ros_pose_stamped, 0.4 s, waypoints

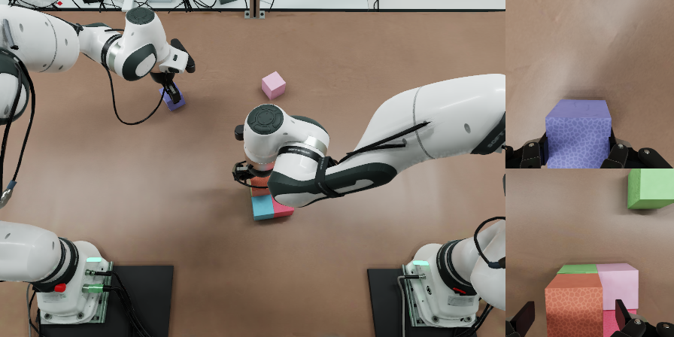R 237 -11 114, 2 1 -100, 14 -99 0, 89. L 567 297 48, 0 0 -100, -83 -55 -1, 59. Camera -86 7 1022, 36 1 -93, 1 -100 0
right_pose: {position: {x: 0.2371, y: -0.0108, z: 0.1144}, orientation: {x: -0.997, y: -0.070, z: -0.008, w: 0.002}}
right_gripper: {position: 0.0890}
left_pose: {position: {x: 0.5666, y: 0.2972, z: 0.0485}, orientation: {x: -0.881, y: 0.473, z: -0.001, w: 0.003}}
left_gripper: {position: 0.0587}

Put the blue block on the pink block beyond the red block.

right_pose: {position: {x: 0.2917, y: -0.0690, z: 0.1709}, orientation: {x: -0.997, y: -0.072, z: 0.002, w: 0.001}}
right_gripper: {position: 0.0892}
left_pose: {position: {x: 0.5399, y: 0.2690, z: 0.1522}, orientation: {x: -0.877, y: 0.480, z: 0.003, w: -0.002}}
left_gripper: {position: 0.0183}
